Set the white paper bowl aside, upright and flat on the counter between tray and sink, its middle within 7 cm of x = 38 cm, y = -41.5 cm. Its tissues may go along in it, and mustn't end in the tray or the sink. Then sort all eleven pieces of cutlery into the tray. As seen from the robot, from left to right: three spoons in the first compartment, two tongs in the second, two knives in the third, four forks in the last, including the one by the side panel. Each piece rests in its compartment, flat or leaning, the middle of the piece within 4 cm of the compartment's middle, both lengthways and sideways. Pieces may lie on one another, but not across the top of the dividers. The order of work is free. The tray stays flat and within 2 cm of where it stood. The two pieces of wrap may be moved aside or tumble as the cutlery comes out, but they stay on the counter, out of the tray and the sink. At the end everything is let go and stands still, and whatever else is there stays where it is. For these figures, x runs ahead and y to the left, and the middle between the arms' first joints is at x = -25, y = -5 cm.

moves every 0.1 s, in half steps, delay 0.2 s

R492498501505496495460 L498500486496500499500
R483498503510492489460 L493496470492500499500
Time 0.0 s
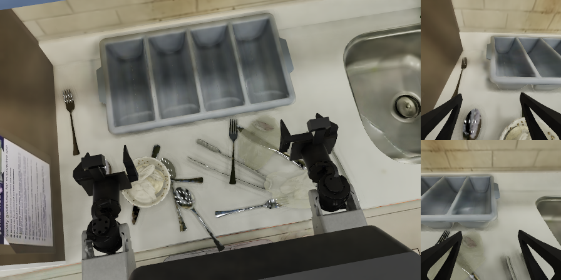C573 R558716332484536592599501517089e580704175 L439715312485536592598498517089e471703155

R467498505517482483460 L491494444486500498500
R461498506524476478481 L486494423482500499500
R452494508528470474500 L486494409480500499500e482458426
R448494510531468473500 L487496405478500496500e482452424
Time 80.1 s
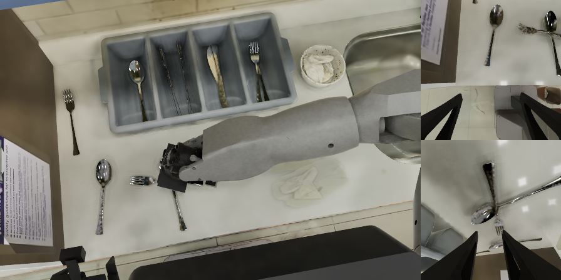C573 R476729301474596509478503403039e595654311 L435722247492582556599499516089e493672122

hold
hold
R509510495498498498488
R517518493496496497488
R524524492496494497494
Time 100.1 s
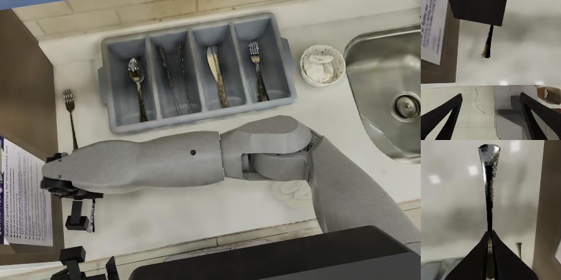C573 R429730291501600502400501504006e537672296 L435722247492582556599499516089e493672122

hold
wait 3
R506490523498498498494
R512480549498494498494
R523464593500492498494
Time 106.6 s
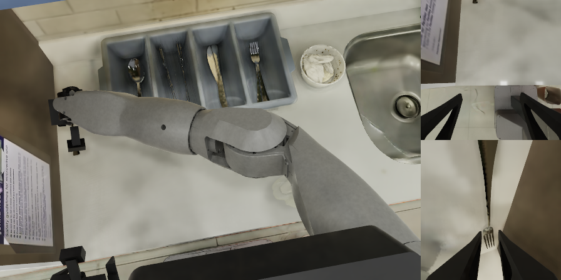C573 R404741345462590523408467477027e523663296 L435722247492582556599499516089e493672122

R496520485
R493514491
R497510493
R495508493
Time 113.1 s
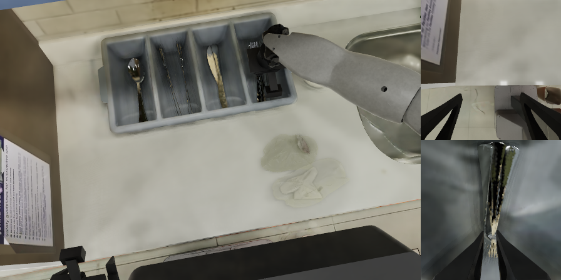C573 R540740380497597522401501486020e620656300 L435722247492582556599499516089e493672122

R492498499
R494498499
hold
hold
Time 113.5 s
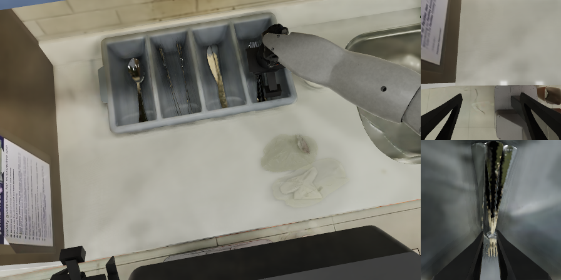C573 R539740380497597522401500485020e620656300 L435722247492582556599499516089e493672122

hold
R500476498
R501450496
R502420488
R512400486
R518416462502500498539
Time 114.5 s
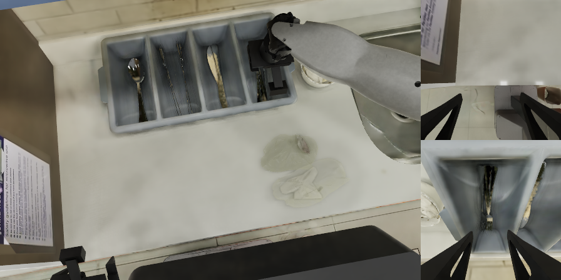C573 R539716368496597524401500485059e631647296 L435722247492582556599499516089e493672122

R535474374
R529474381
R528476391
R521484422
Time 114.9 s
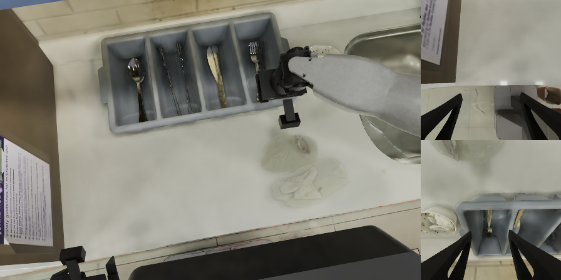C573 R543710343496597523401499484059e643644288 L435722247492582556599499516089e493672122

R517490446
R512496476
R508500491
R506502499
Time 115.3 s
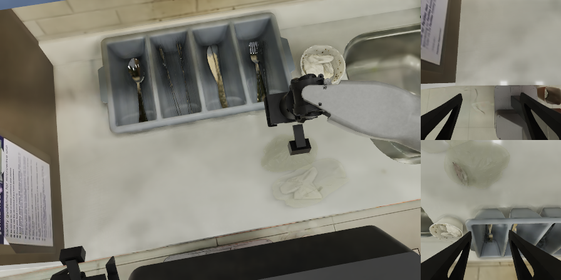C573 R546707332496597523401500485059e648642282 L435722247492582556599499516089e493672122

R506502499
R506504499
R506502499
R504502499
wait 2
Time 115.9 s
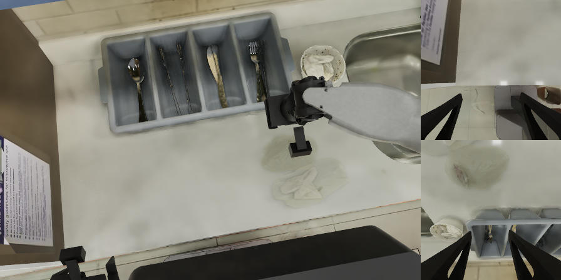C573 R546707332496597523401500485059e649642282 L435722247492582556599499516089e493672122

hold
hold
hold
hold
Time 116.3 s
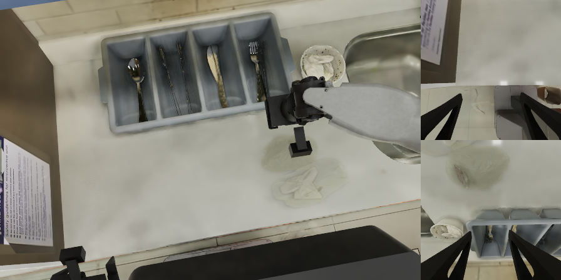C573 R546707331496597523401500485059e649642282 L435722247492582556599499516089e493672122

hold
hold
hold
hold
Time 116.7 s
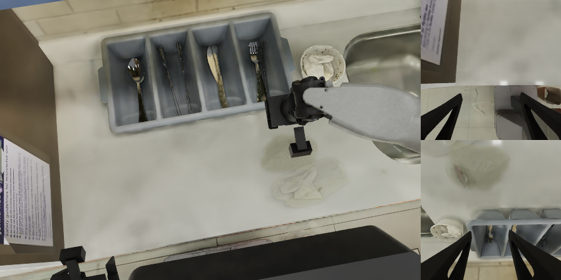C573 R546707331496597523401500485059e649642282 L435722247492582556599499516089e493672122

hold
hold
hold
hold
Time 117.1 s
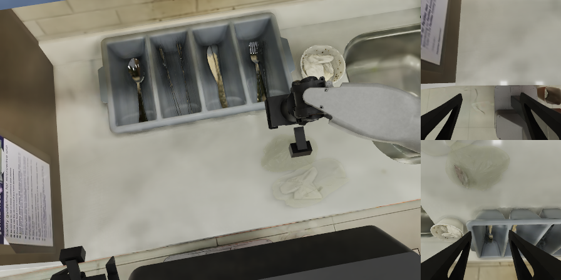C573 R546707331496597523401500485059e649642282 L435722247492582556599499516089e493672122

done
